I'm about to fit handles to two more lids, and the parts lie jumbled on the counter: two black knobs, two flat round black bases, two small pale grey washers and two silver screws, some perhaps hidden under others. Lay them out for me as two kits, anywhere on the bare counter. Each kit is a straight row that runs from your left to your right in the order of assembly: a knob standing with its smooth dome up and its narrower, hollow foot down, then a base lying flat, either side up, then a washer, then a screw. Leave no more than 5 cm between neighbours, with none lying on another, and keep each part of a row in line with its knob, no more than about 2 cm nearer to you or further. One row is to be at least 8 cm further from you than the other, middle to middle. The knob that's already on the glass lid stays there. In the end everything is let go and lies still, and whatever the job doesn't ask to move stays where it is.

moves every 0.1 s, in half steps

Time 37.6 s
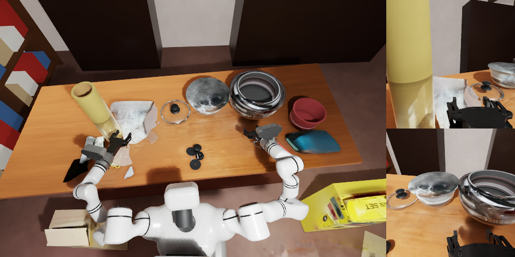C559 R570734391478556580596499528062e598732298 L411734387524525594597499475062e407752277

R484506494493500500460
R471512490488502499460
R438520480476504496470
R415528472465506495490
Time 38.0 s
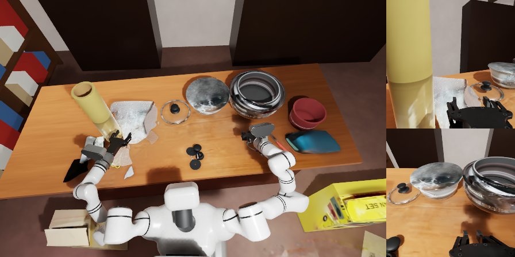C559 R564738388479565573597504524023e598728303 L411734387524525594597499475062e407752277

R391528465460504492500
R379532462455506492500
R365534460450506488500e406404629
R356536456447506489500e382410611
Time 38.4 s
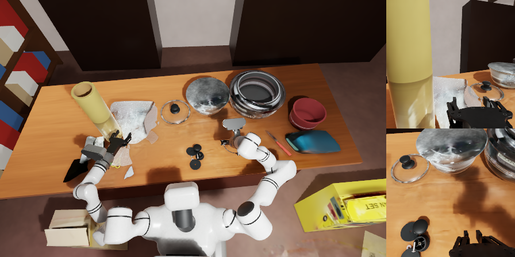C559 R540747379487587547599507515021e585712329 L411734387524525594597499475062e407752277

R362534458450508488500
R359538456451508491500
R373536456455508492500
R390532460461508490500e381454519
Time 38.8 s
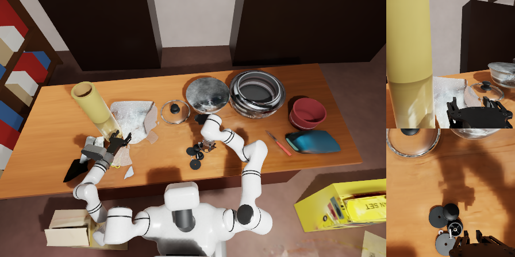C559 R512756370497599511600502505021e555701343 L411734387524525594597499475062e407752277

R421524471471506493500e418456507
R446512483483504496500
R477506492492502497500
R489502495
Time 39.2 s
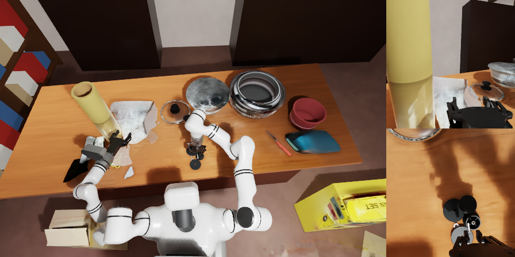C559 R503759367500600500600500502021e544696343 L411734387524525594597499475062e407752277

hold
hold
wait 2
R501506498
R503512495
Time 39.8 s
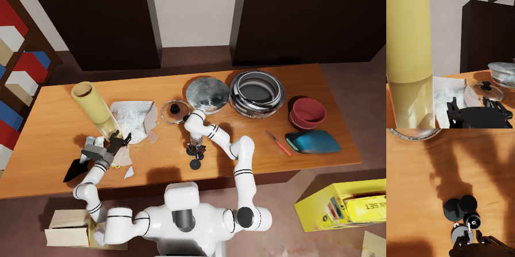C559 R502759367500600500600500502021e544696343 L411734387524525594597499475062e407752277

R502522497
R501530498
R500534500e514508500
R501534498e516506501
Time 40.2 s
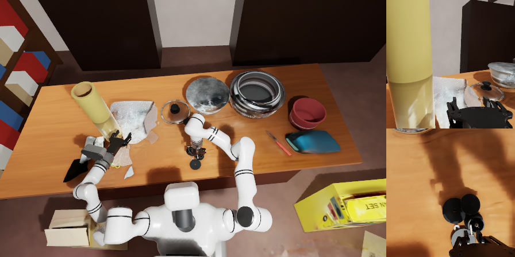C559 R503765366501600500600499502021e546699343 L411734387524525594597499475062e407752277

R502522501
R502514501
R502508501500500500479
R500506500500500500479
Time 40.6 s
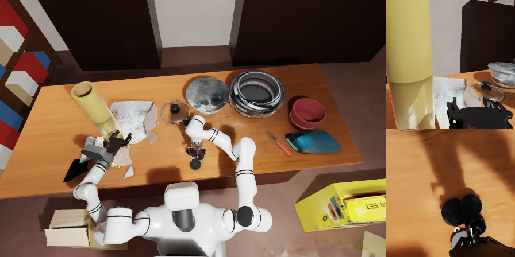C559 R503768366500600500600500502009e547700343 L411734387524525594597499475062e407752277

R500504500500500500490
R500502500500500500492
R502500501500500500492
R502500501500500500492
R504492501
R507484500
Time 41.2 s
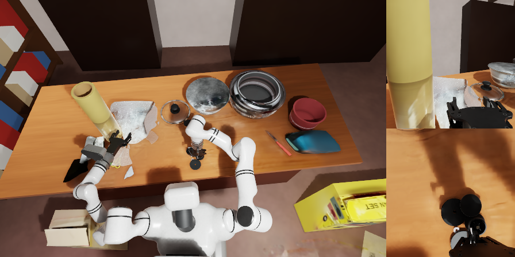C559 R503767366501600500600499502008e548700343 L411734387524525594597499475062e407752277

R532476495
R556472489
R589480485
R608490483e610492483
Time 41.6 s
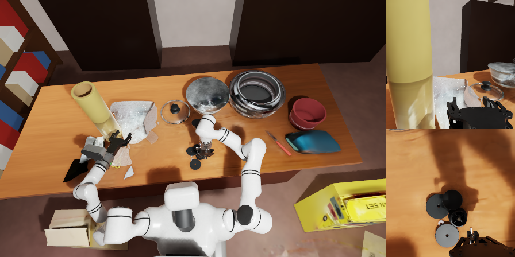C559 R515763363500600500600500504008e559699342 L411734387524525594597499475062e407752277

R624498480e624488470
R630498479
R625502478
R620508479
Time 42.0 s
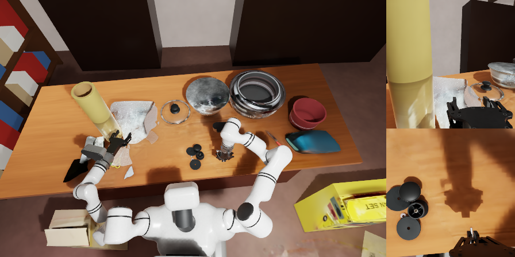C559 R540764359500600500600500504008e581699335 L411734387524525594597499475062e407752277

R596524483
R575536485e566502448
R542542492e541506465
R522542496
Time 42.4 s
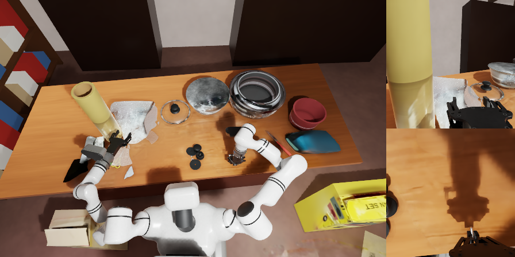C559 R552771357501600500600499502008e592700326 L411734387524525594597499475062e407752277

R506534499
R499524497
R497512501500500500514
R498506499500500500511
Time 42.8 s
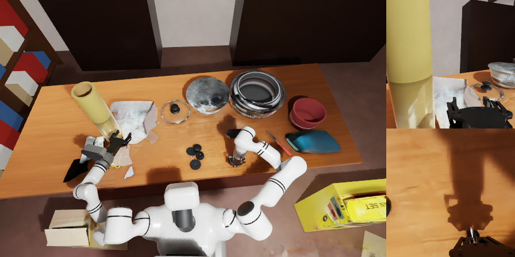C559 R553775357501600500600499502014e593703325 L411734387524525594597499475062e407752277

R498504499499500502509
hold
hold
hold
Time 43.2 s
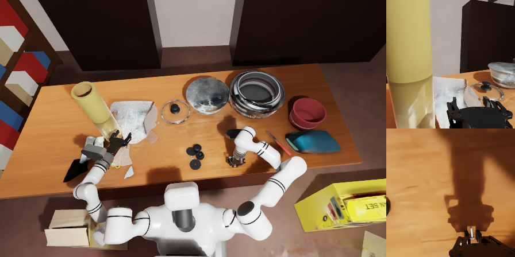C559 R553775356500600500600500502019e593703325 L411734387524525594597499475062e407752277

hold
R497486501
R496474499
R476456500
R455446499
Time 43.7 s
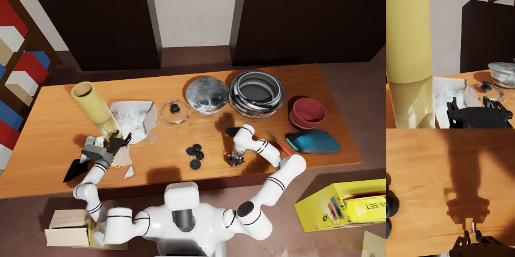C559 R549769356500600499600500501019e590700328 L411734387524525594597499475062e407752277

R421456500503498499540
R400470495503498499540
R379486491500494500530
R371496491500494500511
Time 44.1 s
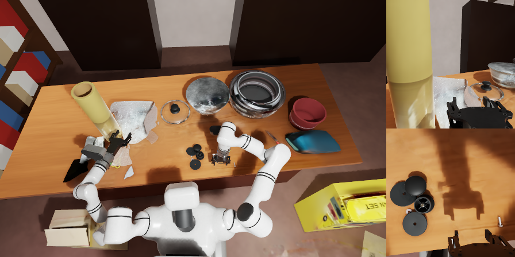C559 R529764355500600500600500500060e575697337 L411734387524525594597499475062e407752277

R370500490e393484541
R372498489e391480530
R389502493
R404510493
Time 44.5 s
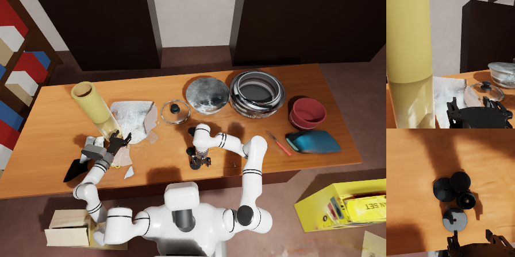C559 R508765353500600500600500502061e557695343 L411734387524525594597499475062e407752277

R437512494
R462512496
R486506500
R496502499
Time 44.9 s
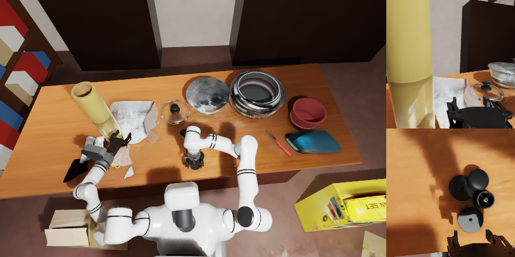C559 R499767353500600500600500503061e549695344 L411734387524525594597499475062e407752277

hold
hold
R503506502
R507512504
R506522502
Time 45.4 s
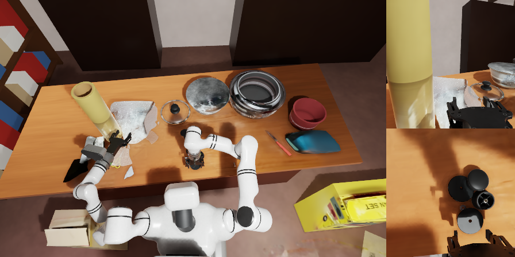C559 R499768353500600500600500502061e549696344 L411734387524525594597499475062e407752277

R503528499
R500528500
R499524504
R499516512
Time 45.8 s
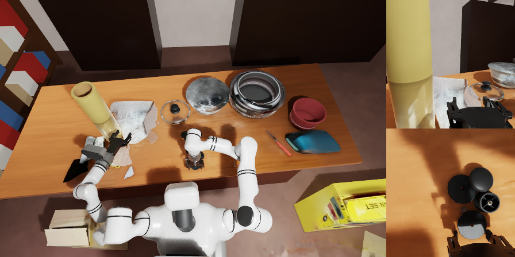C559 R499773353500600500600500503061e550699343 L411734387524525594597499475062e407752277

R502508518
R502506523
R500508524
R499508516
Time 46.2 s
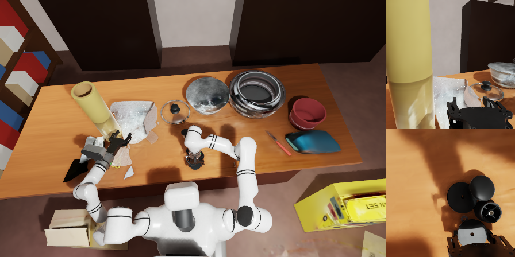C559 R500774357500600500600500503061e549700343 L411734387524525594597499475062e407752277

R499506509
R499504504
R499504504
R499504504
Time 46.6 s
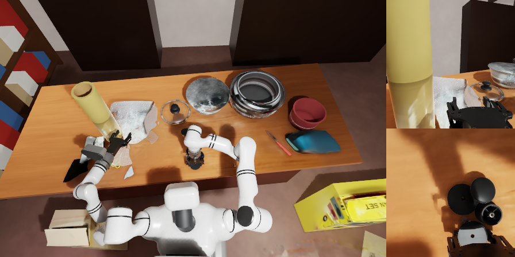C559 R499775358500600500600500503061e549700343 L411734387524525594597499475062e407752277

R501504503
R501504503
R501504503
R501504503
R501504503
R501504503
R501504503
R501504503
R501504503
R501504503
R501504503500500500460
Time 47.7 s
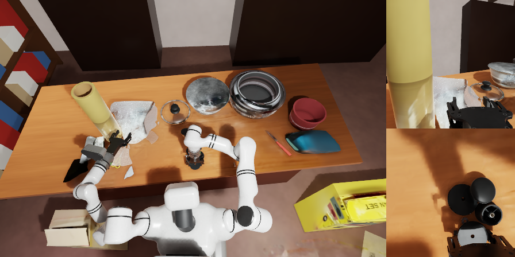C559 R499775358500600500600500503060e549700343 L411734387524525594597499475062e407752277

R501502503500500500460
R501502503500500500460
R501502503500500500460
R501502503500500500460
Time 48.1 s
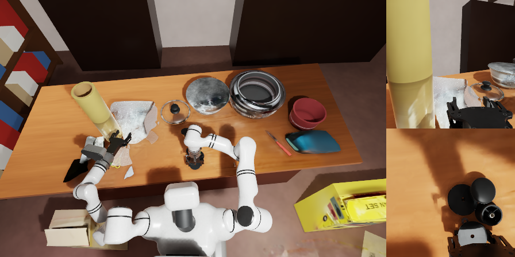C559 R499775358500600499600500503060e549699343 L411734387524525594597499475062e407752277

hold
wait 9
R503486502
R506470502
R533448501
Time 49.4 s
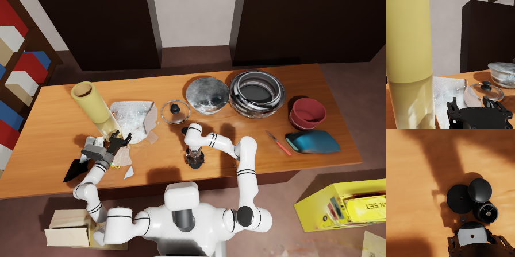C559 R500771358500600499600501503060e551698343 L411734387524525594597499475062e407752277

R560436500
R593452502
R608472500
R605508498
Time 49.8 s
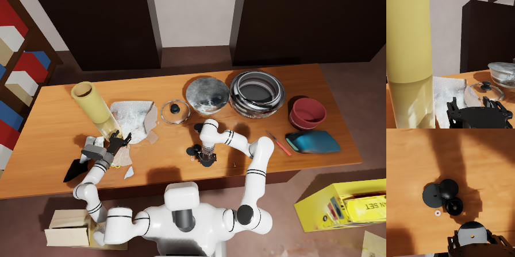C559 R517763358499600500600501504060e564695342 L411734387524525594597499475062e407752277

R592530499
R556544499
R528548502
R508540498
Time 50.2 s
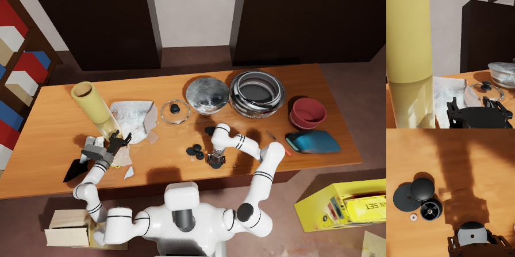C559 R527771358500600500600500502060e574699338 L411734387524525594597499475062e407752277

R502530497
R500516500500500500514
R500508500
hold
